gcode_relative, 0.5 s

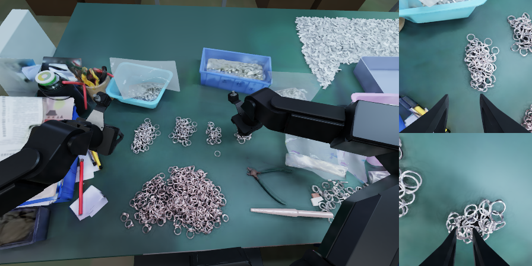R 546 -163 32, 1 0 -100, 44 -90 1, 19. L 524 237 105, 47 -22 -85, -42 -91 0, 37. Base. Camera 264 46 583, 46 -9 -88, -10 -99 6

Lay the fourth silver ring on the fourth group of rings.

T1 G91 G1 X2.7 Y-5.8 Z-3.7 A0.1 B0.0 C-1.2 S0.0
T2 G91 G1 X0.0 Y0.0 Z0.0 A0.0 B0.0 C0.0 S38.3
